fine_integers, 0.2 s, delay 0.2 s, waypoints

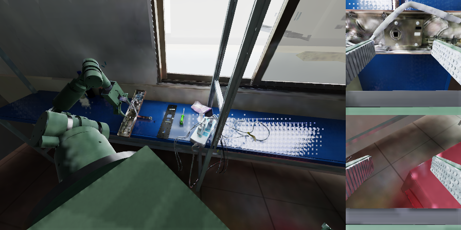R 658 -426 -188, 71 -2 -70, -3 -100 -1, 85. L 304 697 113, 30 20 -93, -78 -51 -36, 84. Base. Head 46 40. Camera 93 44 575, 53 56 -64, 71 -70 -1
65791,-42560,-18844,28948,-423,12067,8520,30394,69683,11271,-24680,13253,-2468,8415,0,0,0,7999,6970

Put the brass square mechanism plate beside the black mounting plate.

65797,-42554,-18850,28949,-424,12068,8520,31947,70401,7527,-24731,13212,-2517,8495,0,0,-2,7983,6954
